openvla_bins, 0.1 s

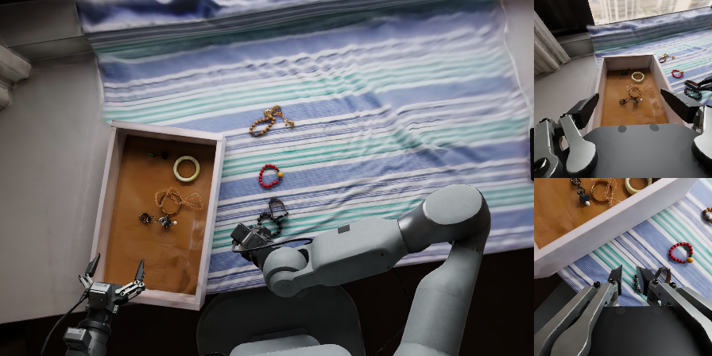R -55 146 1210, -28 -16 95, 61 -79 4, 27. L -346 185 1074, 11 -75 66, 99 12 -2, 100. Camera 1328, 0 -8 -100

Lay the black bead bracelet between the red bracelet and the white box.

140 130 137 126 129 133 69 128 128 128 128 128 128 255
